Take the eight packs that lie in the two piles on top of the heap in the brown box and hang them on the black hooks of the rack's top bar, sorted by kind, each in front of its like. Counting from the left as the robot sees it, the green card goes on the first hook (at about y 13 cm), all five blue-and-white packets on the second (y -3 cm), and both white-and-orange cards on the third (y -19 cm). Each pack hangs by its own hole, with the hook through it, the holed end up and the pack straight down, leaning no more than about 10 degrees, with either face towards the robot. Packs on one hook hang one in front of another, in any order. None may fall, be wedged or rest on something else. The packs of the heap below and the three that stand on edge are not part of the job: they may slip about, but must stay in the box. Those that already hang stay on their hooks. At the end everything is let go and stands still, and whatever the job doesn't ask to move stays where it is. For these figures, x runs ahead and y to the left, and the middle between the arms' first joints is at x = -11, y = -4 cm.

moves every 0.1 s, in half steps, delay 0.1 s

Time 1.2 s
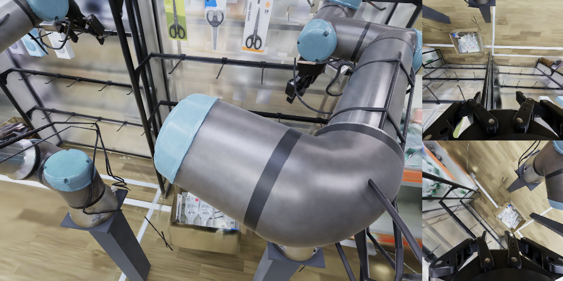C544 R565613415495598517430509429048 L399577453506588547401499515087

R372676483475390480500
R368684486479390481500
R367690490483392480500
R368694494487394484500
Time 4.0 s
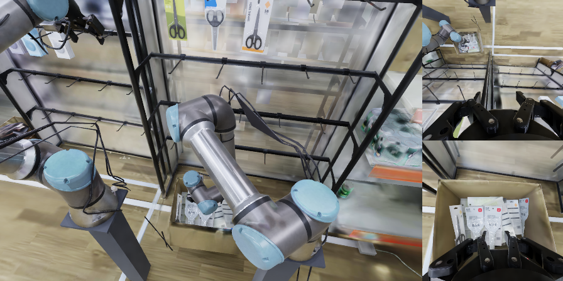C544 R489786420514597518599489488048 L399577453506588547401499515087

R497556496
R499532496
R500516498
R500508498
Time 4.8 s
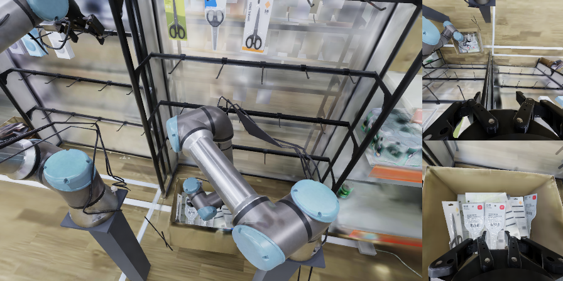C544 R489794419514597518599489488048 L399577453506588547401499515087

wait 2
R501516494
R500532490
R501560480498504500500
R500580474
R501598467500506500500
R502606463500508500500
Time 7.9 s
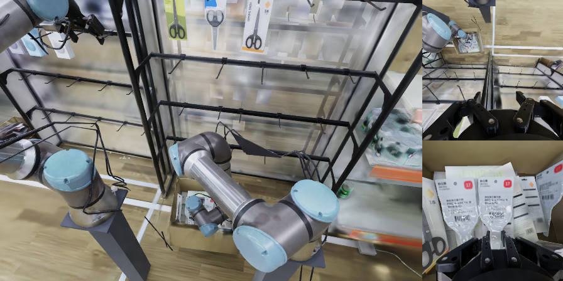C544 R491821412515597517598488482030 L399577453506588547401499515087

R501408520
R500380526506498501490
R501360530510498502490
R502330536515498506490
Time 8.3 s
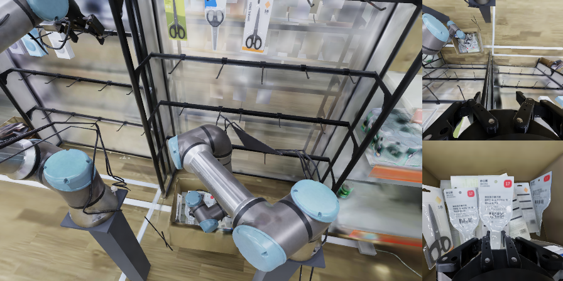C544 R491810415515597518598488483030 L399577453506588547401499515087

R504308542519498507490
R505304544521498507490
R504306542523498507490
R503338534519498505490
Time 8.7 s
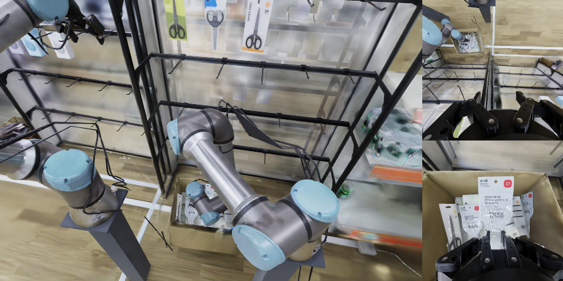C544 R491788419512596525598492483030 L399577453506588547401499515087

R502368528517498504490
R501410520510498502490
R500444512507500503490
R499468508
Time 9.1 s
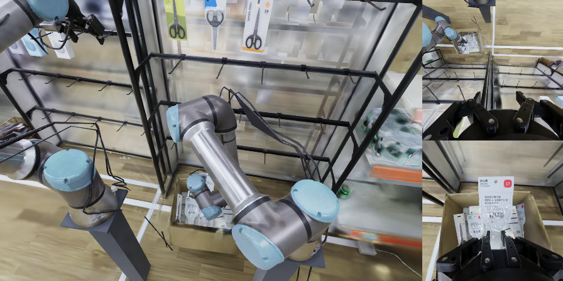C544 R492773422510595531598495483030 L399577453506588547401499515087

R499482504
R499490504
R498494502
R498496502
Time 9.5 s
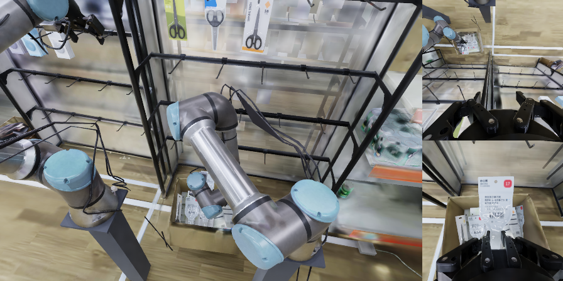C544 R492771423510594532598495483030 L399577453506588547401499515087

hold
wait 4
R500482500502498498490
R500462500504498499490
R498416502510498498490
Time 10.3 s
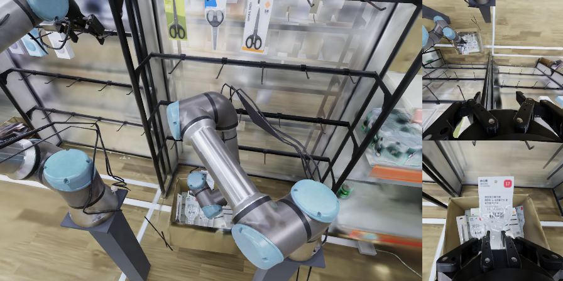C544 R492770423510594532598496483030 L399577453506588547401499515087

R499374504514498498490
R497332507518500497490
R497302507522500497490
R497282507524500496490
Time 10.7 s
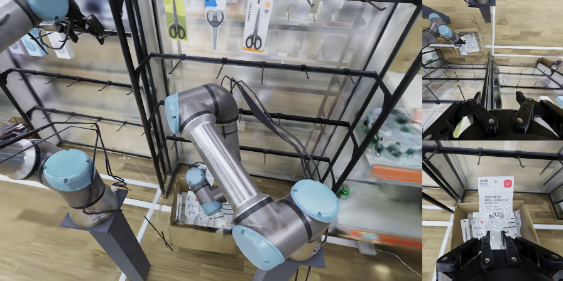C544 R491754424510592538598496483030 L399577453506588547401499515087

R497270507526500498490
R499264504526498498490
R499262504526498498490
R499262504526498498490
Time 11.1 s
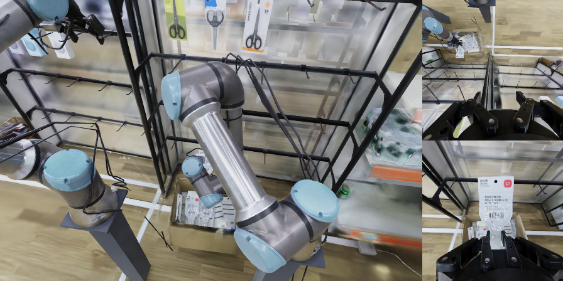C544 R491727425511587547598497483030 L399577453506588547401499515087

R499262504526498496490
R499262504526500496490
R499262504526500496490
R501262504528500498490
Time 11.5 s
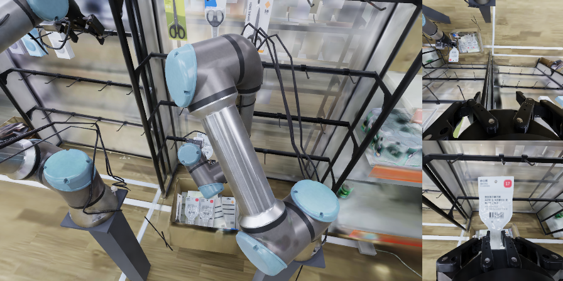C544 R490698426512582557599498483030 L399577453506588547401499515087

R501262506528500498490
R501262508530498497490
R502262510530498497490
R502262514530498497490
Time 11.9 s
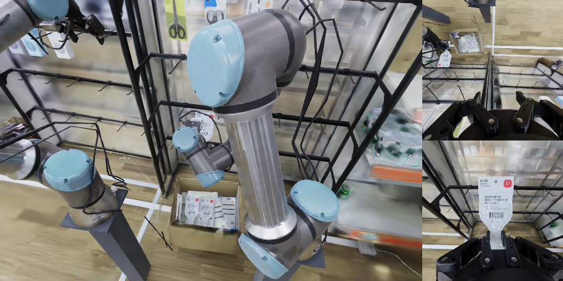C544 R490669427512574566599499483030 L399577453506588547401499515087

R502260516532498497490
R503258520534498497490
R503258522534498497490
R504258524536500497490
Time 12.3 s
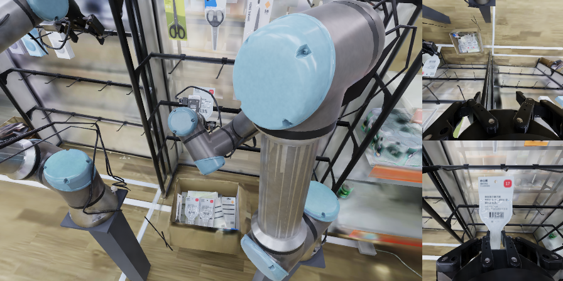C544 R490640430512564576599500484030 L399577453506588547401499515087

R504258526538500496490
R504272526536500497490
R506284525536500497490
R505324521530498495490
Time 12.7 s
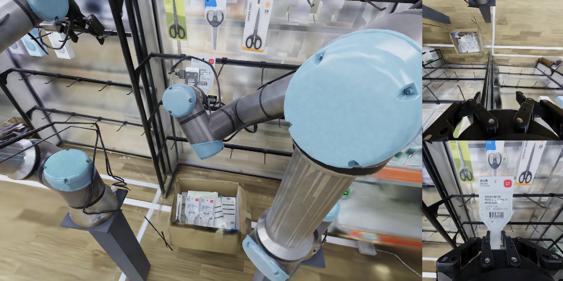C544 R491612433513552584599501484030 L399577453506588547401499515087

R505358517524498496490
R502406512516500498490
R501442508510500498490
R501468504
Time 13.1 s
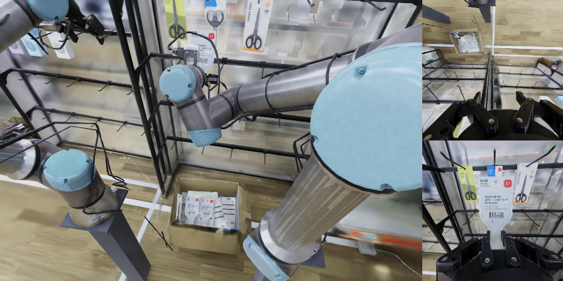C544 R491596435513544589599501485030 L399577453506588547401499515087

R500484502
R498492502
R498494500
hold
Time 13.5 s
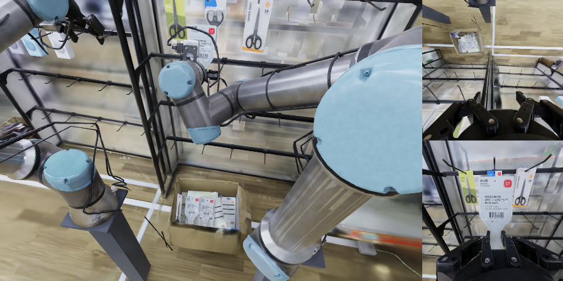C544 R491594435513543589599501485030 L399577453506588547401499515087

hold
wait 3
R502484510
R505466517
R507438533
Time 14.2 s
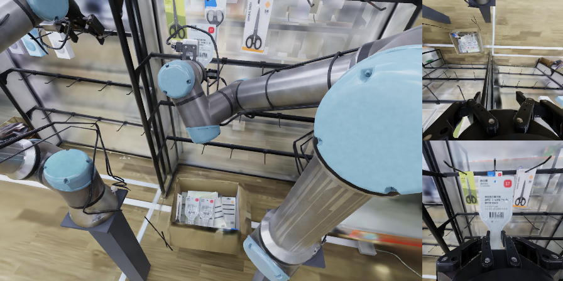C544 R491593436513543589599501485030 L399577453506588547401499515087

R509414545
R511410559
R513412569
R513430573
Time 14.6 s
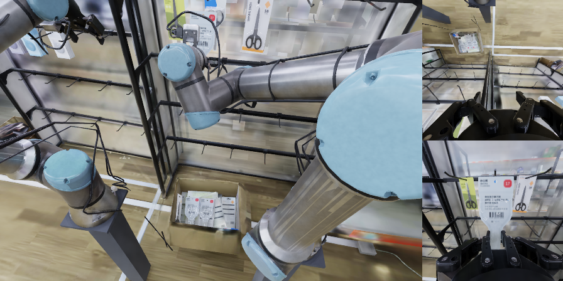C544 R492584441513543589599501485030 L399577453506588547401499515087

R513448573
R508466555
R506482538
R503492522
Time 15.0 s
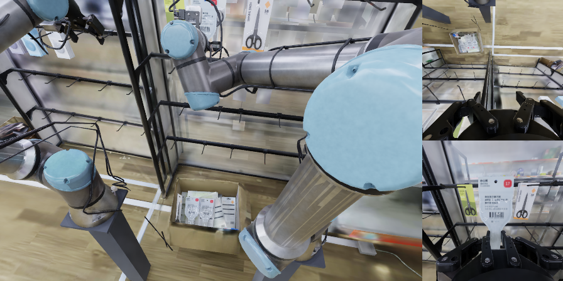C544 R493577449513543589599501485030 L399577453506588547401499515087

R502498512
R501500506
hold
hold
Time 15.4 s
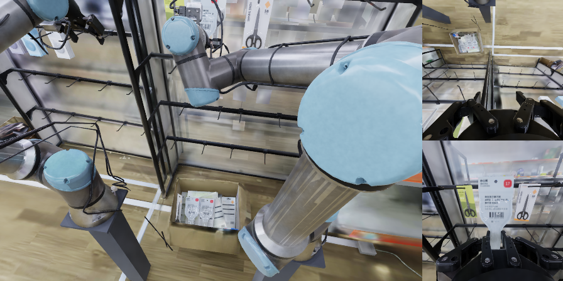C544 R494577450513543589599501485030 L399577453506588547401499515087

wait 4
R501502504
R503504508
R504506512
R504508516
R505510517
R505510517
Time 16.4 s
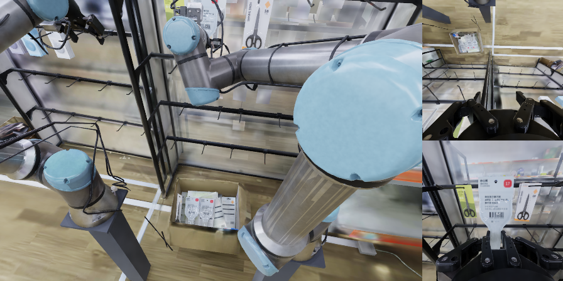C544 R494578452513543589599501485030 L399577453506588547401499515087

R503510518
R503510518
R502508512
R501504508
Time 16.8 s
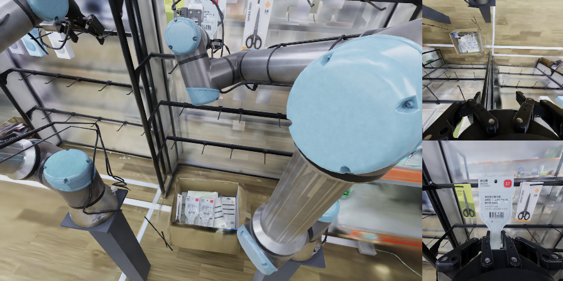C544 R494579454513543589599501485030 L399577453506588547401499515087

R501502504
hold
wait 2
R502502510504500499490
R505506517508500499490
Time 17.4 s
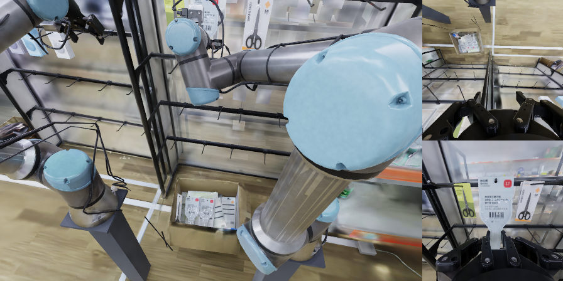C544 R494579455513543589599501485030 L399577453506588547401499515087

R506508525512500498490
R507514529514500498490
R509514531514502496490
R509516533516502496490
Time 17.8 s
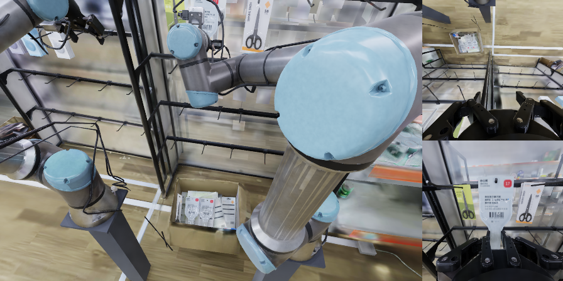C544 R495580458513538592599501485030 L399577453506588547401499515087

R511514545519502495490
R512514555523500494490
R517512570527500494490
R518512580531500493490
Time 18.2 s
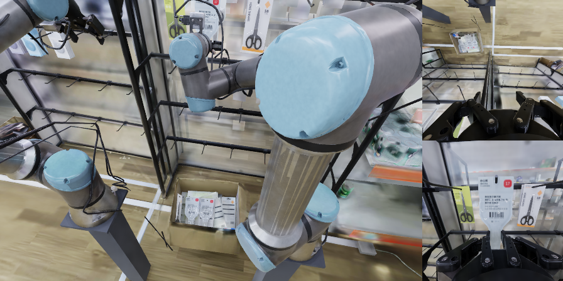C544 R496581464515530594599501484030 L399577453506588547401499515087

R520512588527500494490
R520508594523500494490
R521508596518500497490
R521506598514500498490
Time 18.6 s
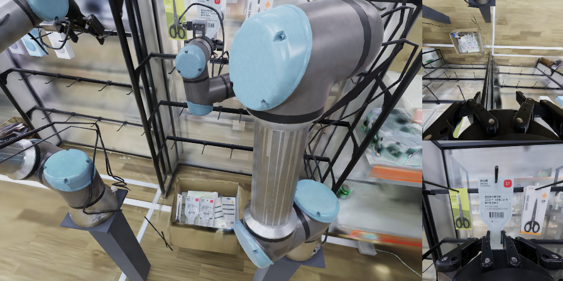C544 R498583474515519597599500485030 L399577453506588547401499515087

R521506598510500498490
R521506598508500499490
R520506590508500499490
R519506582506500499490
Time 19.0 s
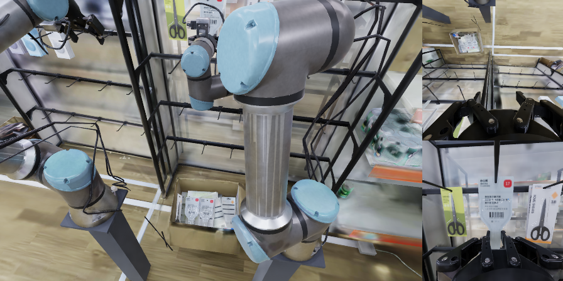C544 R501583486515515598599500485030 L399577453506588547401499515087

R513504559
R508502539
R505502521
R502500510
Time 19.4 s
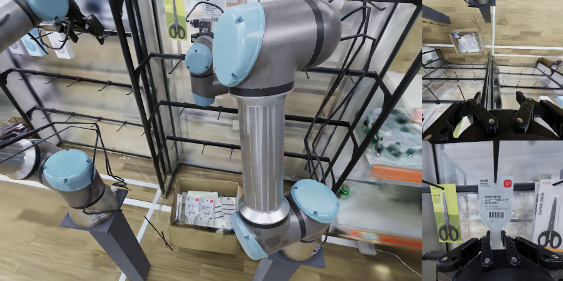C544 R502584493515513598599500485030 L399577453506588547401499515087

R501500504
hold
hold
hold
R500500500500500500519
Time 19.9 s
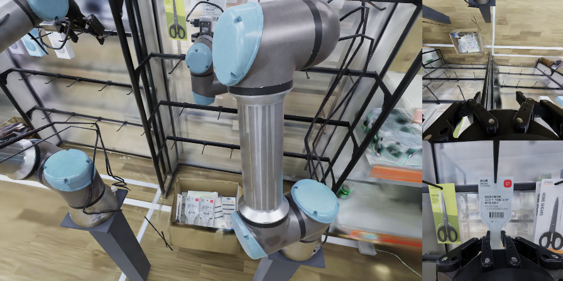C544 R502584493515513598599500485030 L399577453506588547401499515087

R500500500500500500519
R500500500500500500519
R500500500500500500519
R500500500500500500509
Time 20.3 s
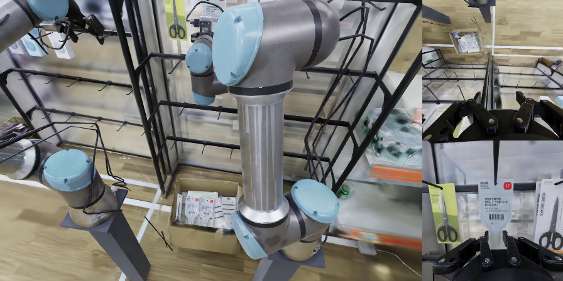C544 R502584493515513598599500485049 L399577453506588547401499515087

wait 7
R497498482
R495496464
R490496437
R487496415
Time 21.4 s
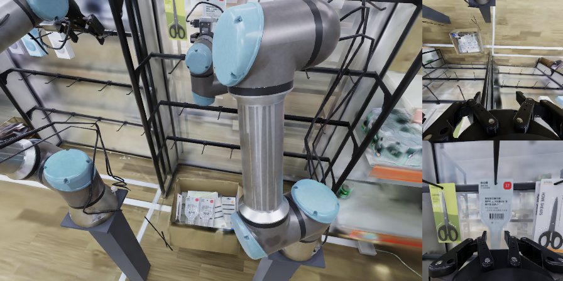C544 R502584491515513598599500485048 L399577453506588547401499515087

R481502377
R474510346
R470520314
R466528293498500500500
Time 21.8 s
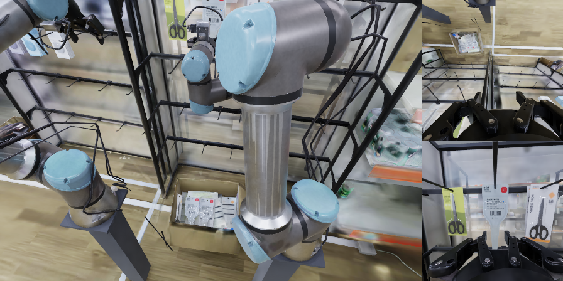C544 R499585476515513598599500485048 L399577453506588547401499515087

R468562292488502500500
R471592298476502502500
R475636326462504504500
R481672351448504504500
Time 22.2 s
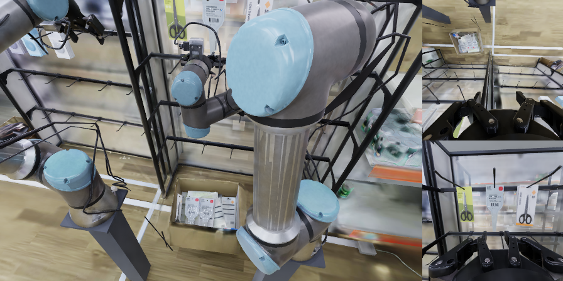C544 R495593452516519597599500484048 L399577453506588547401499515087

R485698377440504505500
R490714394436506504500
R492724410436506504500
R494732420438506505500
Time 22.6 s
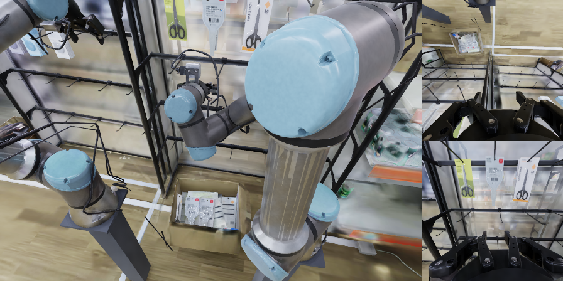C544 R493617438517543589598497483048 L399577453506588547401499515087

R498736432440506505500
R499740441444504505500
R501742451448504504500
R504742461450504504500
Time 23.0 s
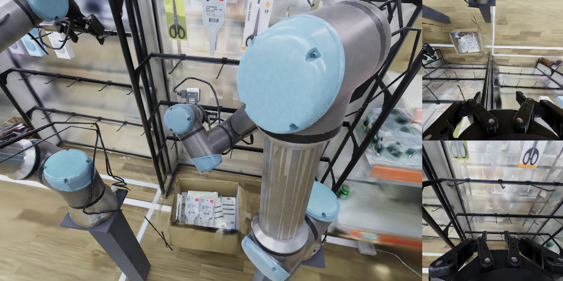C544 R492645431517563576598495482048 L399577453506588547401499515087

R505742469454504503500
R507742477456504505500
R507742481460504504500
R507744483460504504500
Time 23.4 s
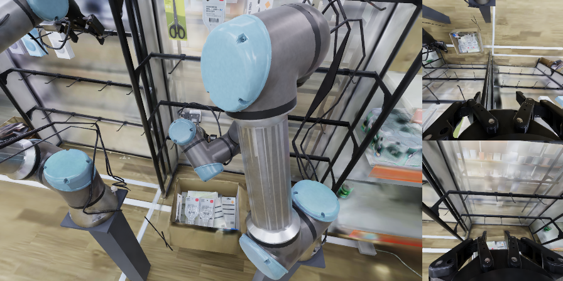C544 R492674428517577562598493482048 L399577453506588547401499515087

R508742485462504504500
R508742487462504504500
R508742489462502504500
R508742489462502504500
